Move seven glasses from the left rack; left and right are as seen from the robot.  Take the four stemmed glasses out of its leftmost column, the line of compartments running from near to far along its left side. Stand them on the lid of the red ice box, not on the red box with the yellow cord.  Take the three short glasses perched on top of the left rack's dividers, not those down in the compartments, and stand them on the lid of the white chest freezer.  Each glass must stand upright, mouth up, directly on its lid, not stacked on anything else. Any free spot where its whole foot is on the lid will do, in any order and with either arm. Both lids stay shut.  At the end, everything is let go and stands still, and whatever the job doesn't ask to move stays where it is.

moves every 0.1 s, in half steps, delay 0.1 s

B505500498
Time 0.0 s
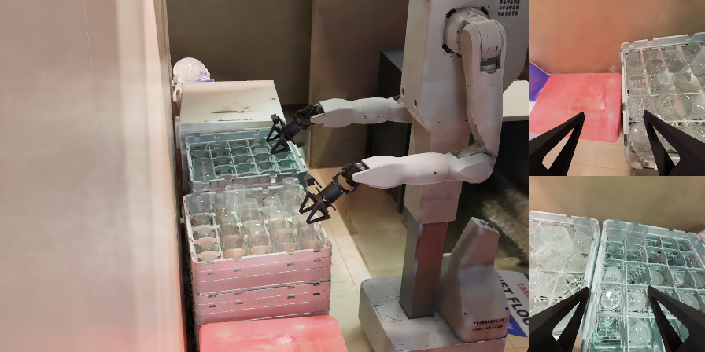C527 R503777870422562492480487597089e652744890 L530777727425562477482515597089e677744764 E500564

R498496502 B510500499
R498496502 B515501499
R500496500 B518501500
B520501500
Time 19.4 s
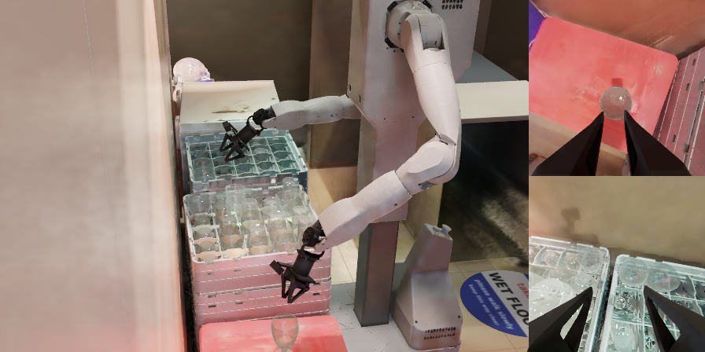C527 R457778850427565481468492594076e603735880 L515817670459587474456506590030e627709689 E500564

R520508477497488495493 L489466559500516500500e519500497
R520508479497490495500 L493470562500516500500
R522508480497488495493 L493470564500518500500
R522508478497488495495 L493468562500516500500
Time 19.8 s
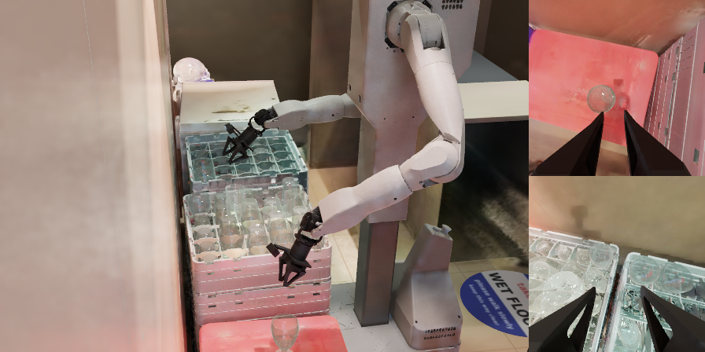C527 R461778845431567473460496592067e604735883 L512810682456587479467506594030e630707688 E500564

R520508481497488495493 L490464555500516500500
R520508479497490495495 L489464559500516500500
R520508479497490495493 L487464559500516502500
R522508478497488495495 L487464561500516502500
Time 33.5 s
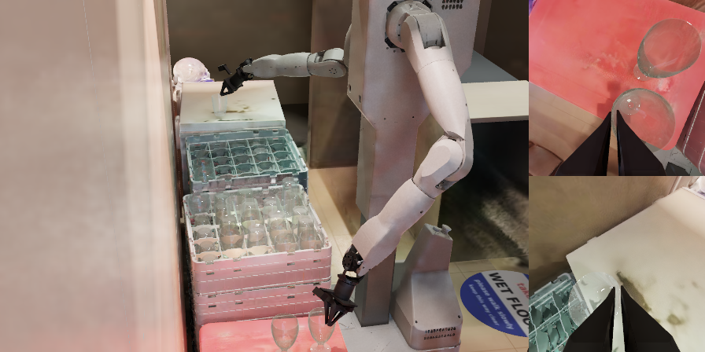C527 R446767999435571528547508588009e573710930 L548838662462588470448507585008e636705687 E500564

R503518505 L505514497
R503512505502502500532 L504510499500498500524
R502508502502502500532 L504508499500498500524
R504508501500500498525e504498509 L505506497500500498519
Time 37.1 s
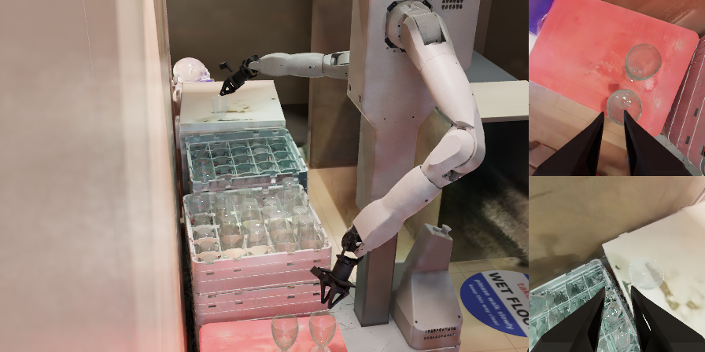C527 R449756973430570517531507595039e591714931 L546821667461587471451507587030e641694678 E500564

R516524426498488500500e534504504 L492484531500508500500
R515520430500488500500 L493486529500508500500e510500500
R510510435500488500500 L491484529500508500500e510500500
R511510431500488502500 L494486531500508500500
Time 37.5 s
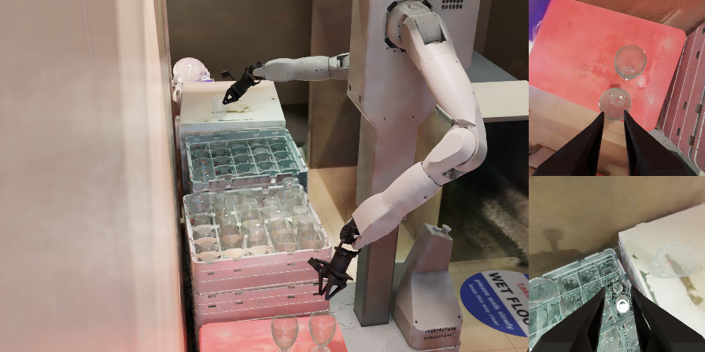C527 R453761959430571511523507597039e597715931 L544817672459587473456507590030e642692677 E500564

R511514429500488502500 L494486533502508500500
R516522424498488500500e524502502 L494488533502508500500
R516524424498488500500e521500506 L493484527500508500500
R514518431500488500500 L491484527498508500500
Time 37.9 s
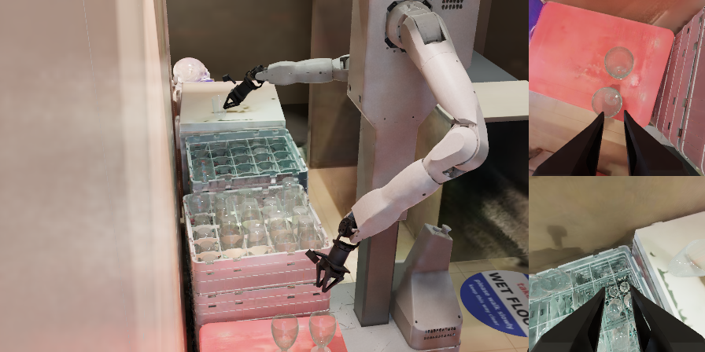C527 R454762944429570505515508599039e600715930 L542814679458587476461506592030e643692676 E500564

R507508436500488500500 L490484531500508500500
R508510432500488502500 L488484530500508500500
R509512430500490502500 L489482528500508502500
R511514429500490500500 L487482528500508502500
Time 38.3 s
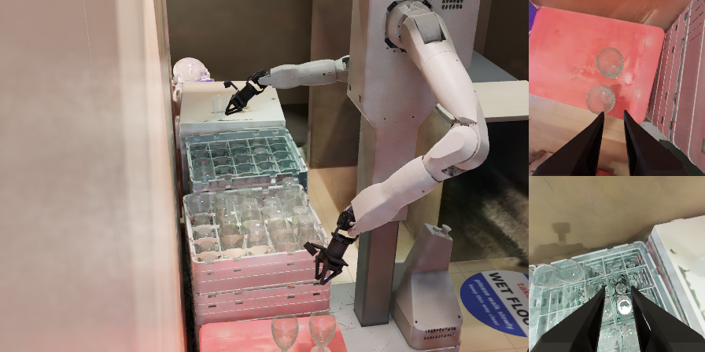C527 R456764932429570499507508599039e603715930 L541811685457588478466507594030e643690675 E500564

R513518427500488500500e509500504 L487482528500508502500
R513516429500488500500e507498507 L487482528500508500500
R512514433500488500500 L485480528500508500500
R507506436500488502500 L482480529500508502500
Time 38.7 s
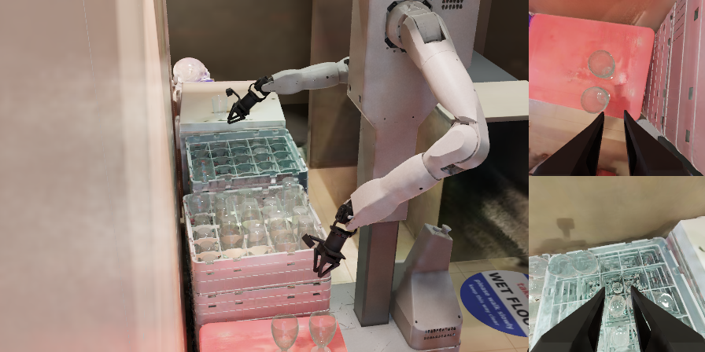C527 R459768916430571493498508600039e605716929 L540808690456588481471507596030e643689675 E500564

R508508434500488502500 L485482528500508502500
R509512428500488500500 L486482530500508502500
R509512428500488500500 L486482530500508500500
R507508430498490502500 L485482528500508500500
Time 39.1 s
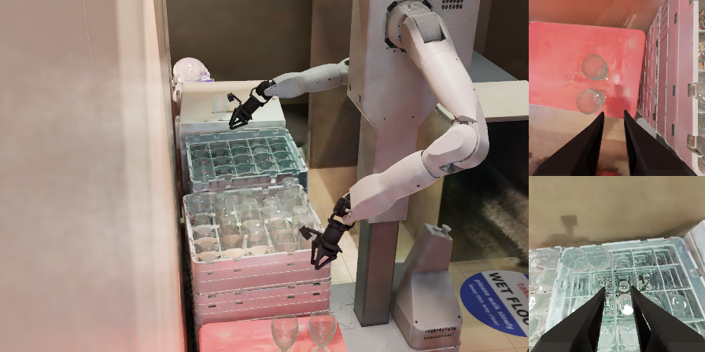C527 R461769904431571488490507599039e605716929 L538804696455588483477507597030e642689674 E500564

R507510428498490502500 L483480527500508502500
R507512426498488502500e493508495 L485480528500508502500e504508503
R507510428498488502500e491506496 L487482528500506502500e503508505
R506506432500488502500 L490484531500506502500
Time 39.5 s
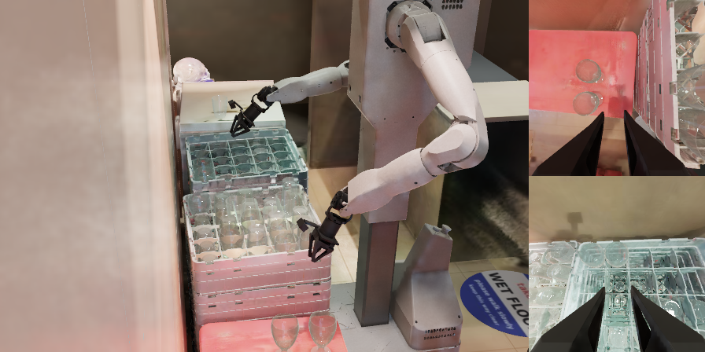C527 R464772889432571481482508598039e605718927 L535800701454587485482507598030e642689674 E500564

R504506434502490502500 L493486537502508500500
R502506433500490502500 L490484535502508500500
R505508428498488502500 L482480529500508502500
R508510424498488502500 L481478529500508502500
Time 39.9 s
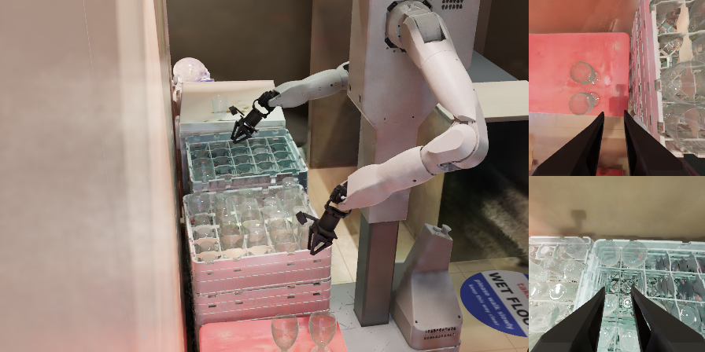C527 R466774876434571477474507596039e603719925 L535797707454588488487507599030e641689674 E500564

R507508428498488502500 L482480529500508502500
R505506426498488502500 L486482532500508502500
R505506426500488502500 L488484534500506500500
R505506428500490502500 L486486534502506500500
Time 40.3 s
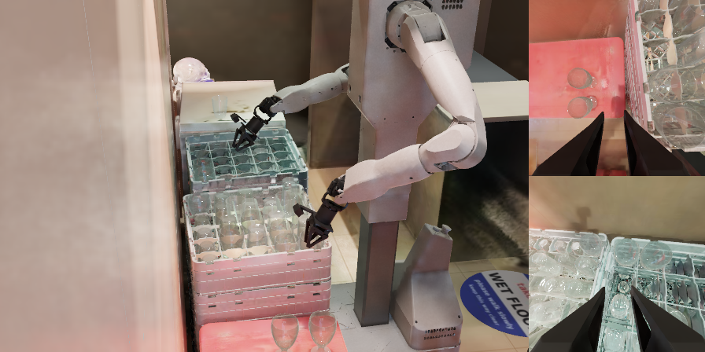C527 R468776862436571471466507594039e601721922 L533793712453588490492508599030e640689674 E500564

R505508428498490502500 L483486536502506502500
R505508426498488502500e479512482 L485486536500506502500
R505508428498488502500e479512484 L487486536500506502500
R502508431500488502500 L485488538
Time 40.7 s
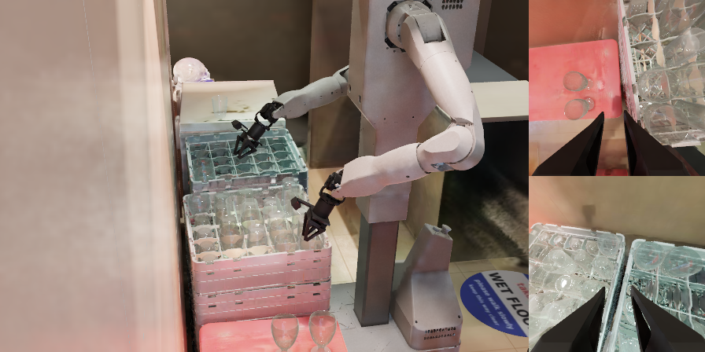C527 R471778847438571465458508590039e598723918 L531791718453588491496508600030e639691675 E500564

R502510431500490502500 L485490536502504502500
R503508429498490502500 L485492538
R508508424498488500500 L487496538e500530520
R507510426498488500500 L485498538e500536524
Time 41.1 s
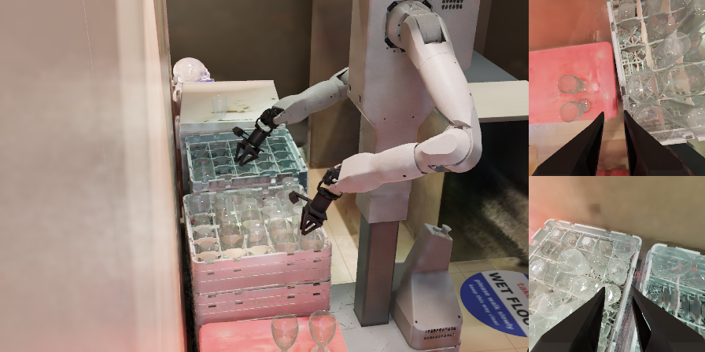C527 R472779834441570461451507587039e594725914 L529789725452588493499507600030e638694677 E500564

R505508430498490502500 L489502541
R502508431498490502500 L488514532
R505510428498488500500 L484522523
R500514433500490500500 L478522510
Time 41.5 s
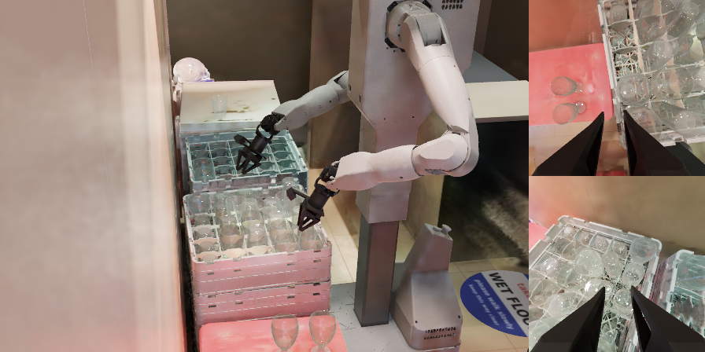C527 R475782820445570456444508582039e591727909 L527790731452588494499507600030e638699681 E500564

R492514444500494502500 L479520504
R492514454498496502500 L483516503
R490514466 L487512502
R486516475 L491510503
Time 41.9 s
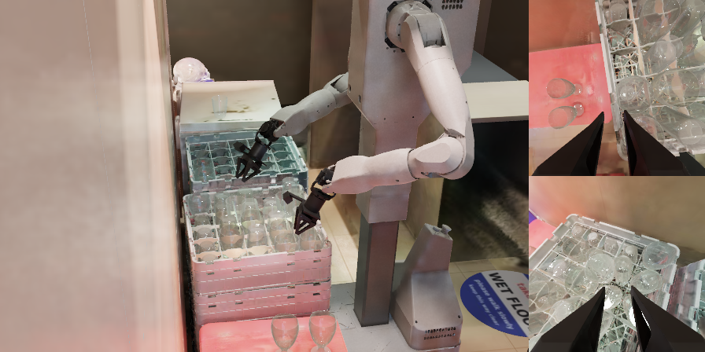C527 R474784810447570453440508580039e587728903 L525794732452587493498507600030e636702684 E500564

R485514481500498500500e480504488 L491508503
R489510482e481502492 L492506501
R488508486 L492504501
R490510488 L494504501
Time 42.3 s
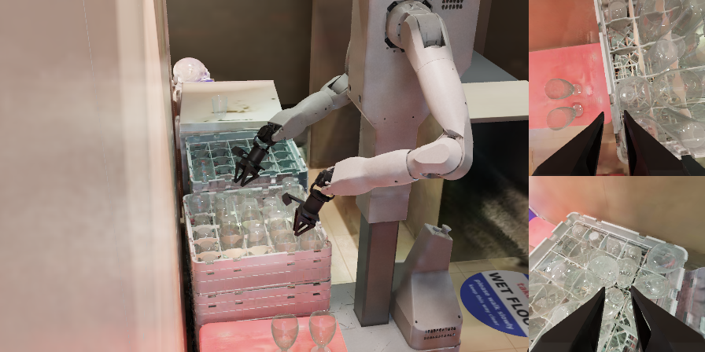C527 R473787807447571453439507579039e584729901 L524795732452587493498507600030e635703684 E500564

R494508489 L493504503
R494506487 L493504503
R492508486 L491506503
R494506491 L494504501
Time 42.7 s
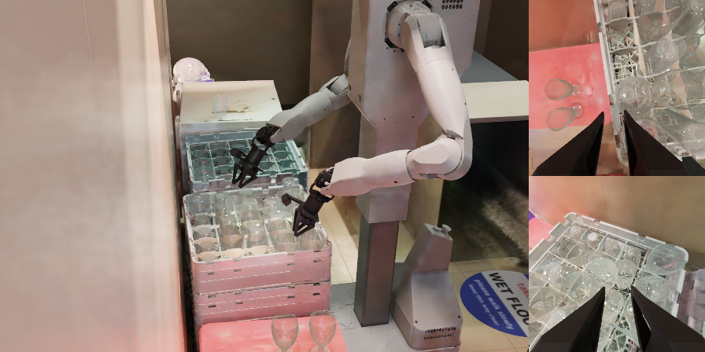C527 R471788806447571453439507579039e583729899 L524796732452587493499507600030e635703685 E500564

R497502491 L496502501
R499500494 L496500501
R499500494 L496500501
R499502494 L496500501
R499500494 L496500501
R501502494
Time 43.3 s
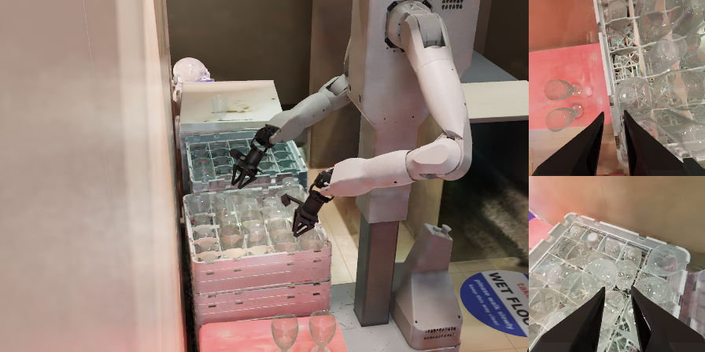C527 R471789806447571453439507579039e582729899 L523796732452587493499507600030e635704685 E500564

hold
hold
L500504500
L500504500
hold
hold
L500504502
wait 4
R491512492 L494516501
R484524485 L485530503
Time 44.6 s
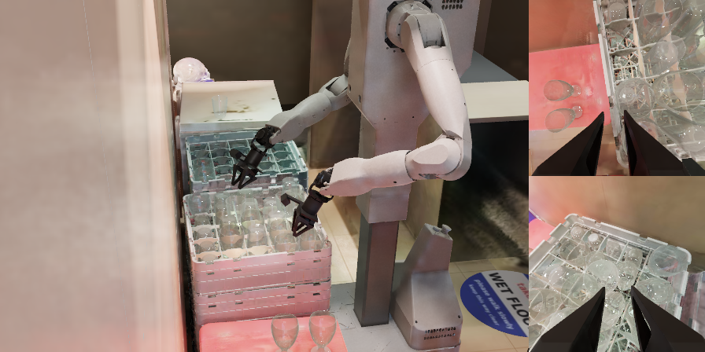C527 R471789805447570452439508579039e582729898 L523796732452587493499507600030e634704685 E500564

R478532478 L477544504
R472532475 L473548505
R473528479 L475540502
R477522484 L480532500
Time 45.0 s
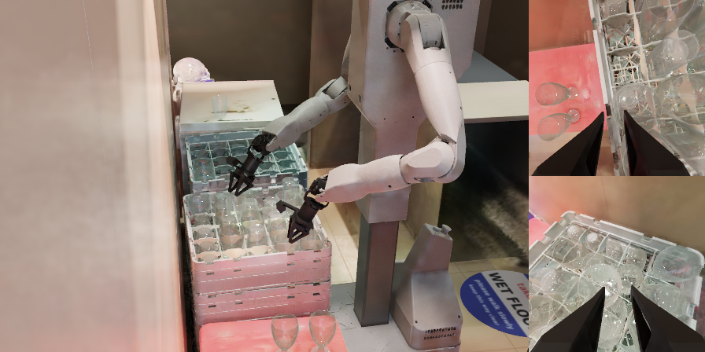C527 R467795801447570452439508579039e579730893 L519804732452587493499507600030e631708689 E500564

R480520488 L484528499
R482520489 L484530497
R489512494500500502461 L490518500500502500470
R494506497500500502461 L496508501500502500470
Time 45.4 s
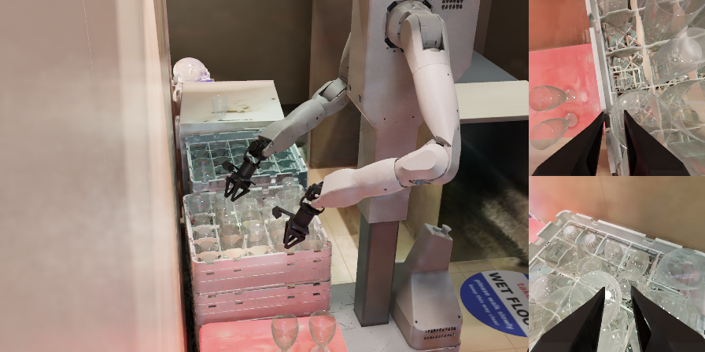C527 R464798798447570452439508579032e575730888 L516808732452587493499507600023e628711692 E500564

R498504502500500500476 L500504500500500500483
R497504504502500500492 L500504500500498500492
R499506504502500500492 L500504500500500500492
R499504504502500500492 L502504498500500500492
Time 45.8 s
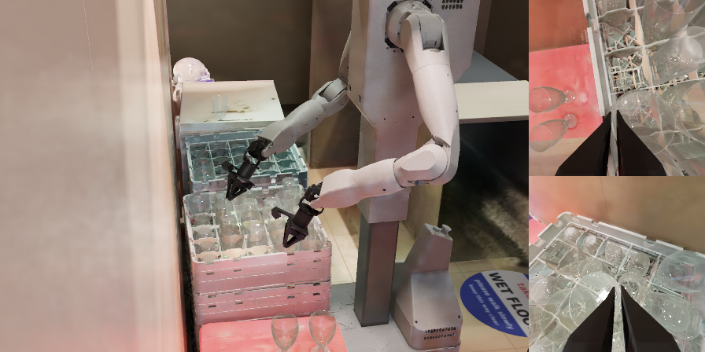C527 R463798798447570452439508579009e575730888 L515809732452587494500507600008e628711692 E500564

R500492502 L500488498
R500480502 L500474500
R500456502 L500444500
R498434498 L496422499
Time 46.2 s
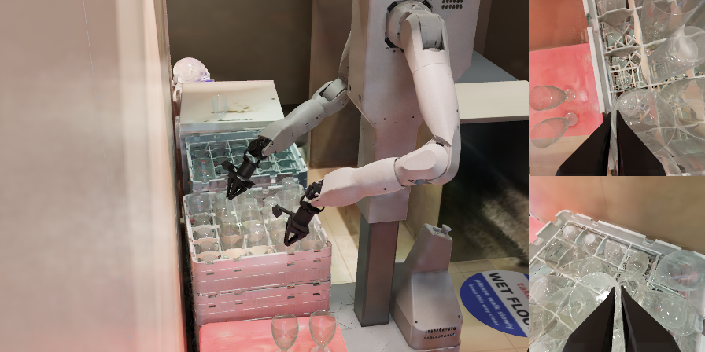C527 R464797798447571454439507579009e575730888 L516806733453588493500507600008e629710691 E500564

R496416497 L496402499e523480476
R494404499 L498394500e523478476
R496410499 L503402505
R496422499 L507416507
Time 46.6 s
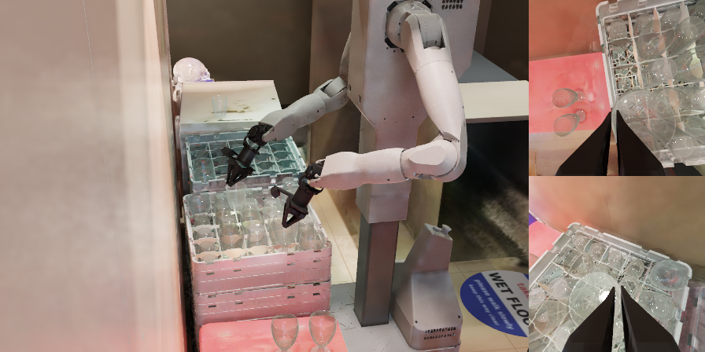C527 R464781798448571453439507579009e576730892 L515786732452587493499508600007e632705686 E500564

R500446500 L506440503
R500458500 L502454500
R498478500 L500478498
R498490500 L500492500
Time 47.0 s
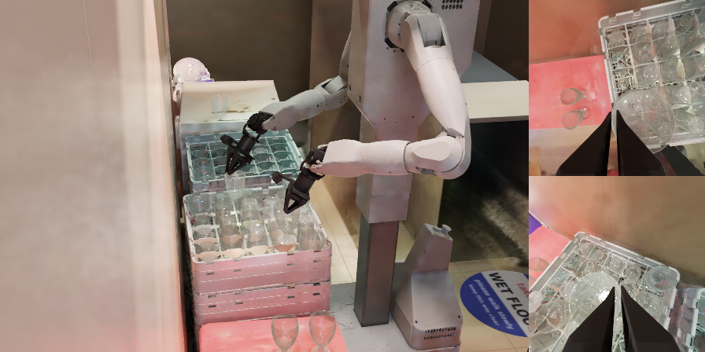C527 R464771797447571453439507579009e576729893 L515774732452587493499507600007e633702683 E500564

hold
hold
hold
R498496500
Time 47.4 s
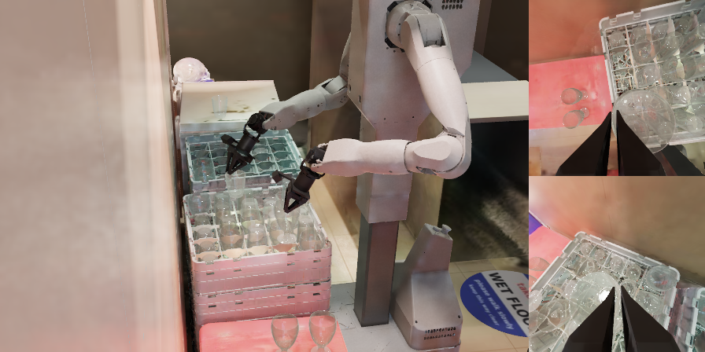C527 R464771797448571453439507579009e576729893 L516774732452588493499507600007e633701682 E500564

hold
hold
hold
hold
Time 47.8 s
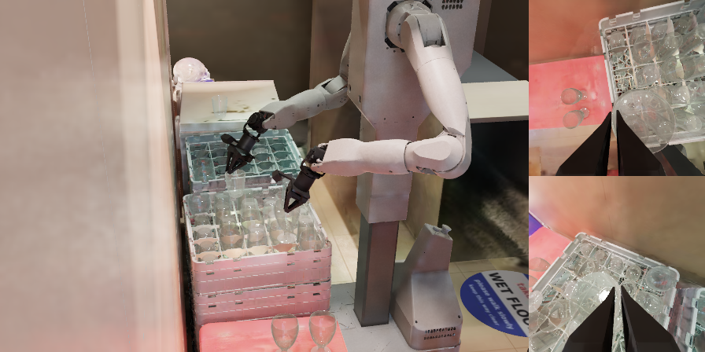C527 R464770797447571453439507579009e576729894 L516774732452587493500507600007e633701682 E500564

L500504502
L500504500
hold
R499502516500502500492 L501504496
R500502533500504500492 L502504490
R502502557500508500492 L504502480
R505506574500512500492 L505502472
R509508573502512498492e523492551 L505504470
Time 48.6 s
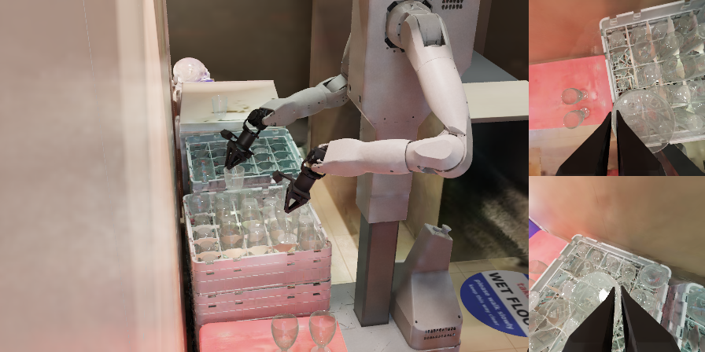C527 R463768805445569454442508581009e578729897 L516774730452587494500507600007e633700681 E500564

R514510570502510498492e521488555 L506504467
R510506571500508498492 L508504465e501470474
R503500574500510500492 L507504461e501468474
R505504574502510500492 L506502456
